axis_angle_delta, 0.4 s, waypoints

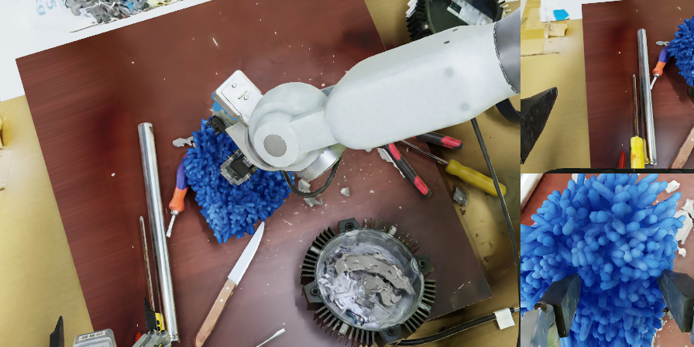R 463 -32 81, 24 10 -96, 41 -91 0, 60. L 308 213 209, 82 -12 -57, -15 -99 -1, 101. Camera 121 82 1194, 27 -11 -96, -37 -93 0

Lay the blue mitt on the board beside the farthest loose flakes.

right position: 13.3 -7.1 1.7; rotation: 0.38 -0.91 -0.18 0.5; gripper: 1.9
